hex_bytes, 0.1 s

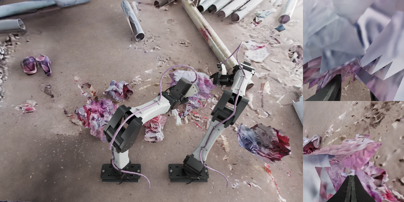R 331 713 618, -65 56 51, 74 63 25, 0. L 166 705 529, 33 60 73, 46 57 -68, 32. Camera 915, 0 84 55, 100 0 0

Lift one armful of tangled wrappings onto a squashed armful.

8037FB80880B805801FFF80980C7FC7F6809809A48
